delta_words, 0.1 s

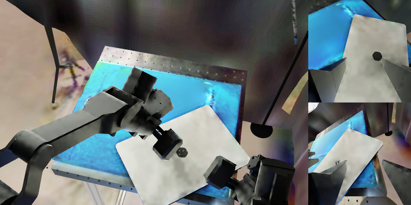R 187 690 315, -7 62 78, 84 46 -29, 69. L 17 681 428, 50 82 29, 59 -8 -80, 69. Camera 762, -1 79 61, 100 1 0

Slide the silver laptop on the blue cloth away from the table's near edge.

R right 27 down 7 away 52 tipaway 5 ccw 8 tipright 8 close 1 L left 32 down 12 near 64 tipaway 3 cw 2 tipleft 10 close 1
